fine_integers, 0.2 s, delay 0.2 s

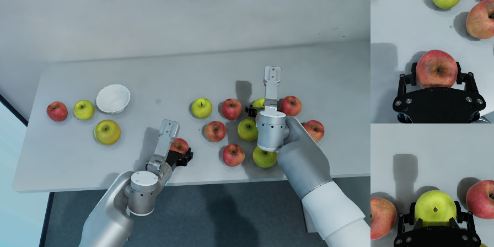R 710 -170 32, 70 -9 -70, -13 -99 0, 62. L 580 89 32, 73 -23 -64, -30 -95 0, 55. Camera 163 -6 874, 51 8 -85, 1 -100 -8
71038,-16978,3155,28513,-1918,11877,6236,57987,8888,3248,27031,-4176,12696,5527

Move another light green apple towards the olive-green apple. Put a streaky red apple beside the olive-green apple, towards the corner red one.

70089,-15913,9709,28686,-1252,11938,2153,58328,12207,9075,27001,-4352,12572,1493
